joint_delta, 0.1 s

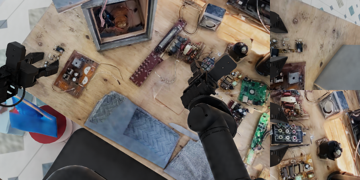R joints -32 -7 60 -50 -76 4 -34, 537 -41 30, 59 7 -80, -16 -97 -21, 51. L joints 31 62 -29 -86 67 -16 13, 273 456 29, 64 5 -77, 8 -100 0, 56. Camera 162 19 1003, 18 11 -98, 53 -85 0

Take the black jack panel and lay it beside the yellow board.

R519443512376500531457459 L550561507438495475514501
